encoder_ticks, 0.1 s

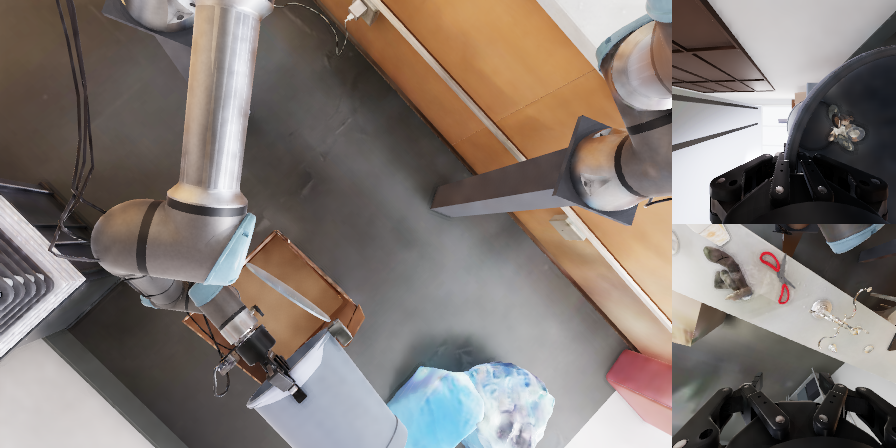R joints 45 -128 111 -94 -69 -41, 373 -469 1226, 48 3 -88, -1 100 3, 88. L joints -79 15 53 -257 -39 -83, -629 -52 633, -46 -88 10, -4 -9 -99, 9. Camera -309 89 1525, 5 -10 -99, 34 -93 11
2563,597,3316,977,1261,1583,88,1152,2216,2653,-877,1599,1109,9

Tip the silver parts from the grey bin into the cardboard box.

2563,597,3316,977,1261,1583,88,1131,2236,2626,-979,1607,1193,0
